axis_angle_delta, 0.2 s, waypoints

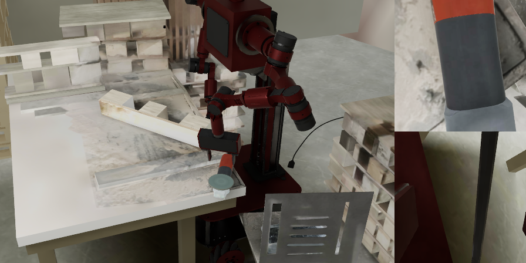R 225 -47 -314, 65 47 -59, 75 -31 58, 55. L 279 464 113, -21 -18 -96, -75 66 4, 92. Camera 1002 1906 1270, -33 -78 -54, -92 39 0

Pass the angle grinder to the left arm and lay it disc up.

right position: 2.7 1.8 -1.8; rotation: -0.52 0.76 0.39 3.6; gripper: 5.4
left position: 0.0 0.0 0.0; gripper: 9.2
